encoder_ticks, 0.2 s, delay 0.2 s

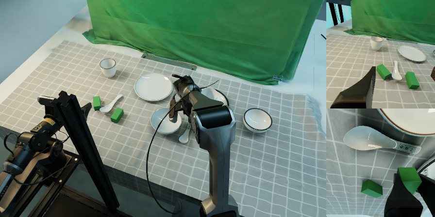R joints 35 116 -80 -26 59 -61, 344 -140 56, 14 -31 -94, 95 30 4, 29. L joints 4 -1 3 -14 16 8, 180 293 150, 97 0 -25, 3 -99 12, 99. Camera -255 -230 875, 58 23 -78, 38 -92 0
2441,3365,1139,1758,2718,1354,29,2095,2037,2085,1886,2227,2134,99

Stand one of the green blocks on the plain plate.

2491,3295,1175,1709,2506,1615,0,2095,2037,2085,1886,2227,2134,99
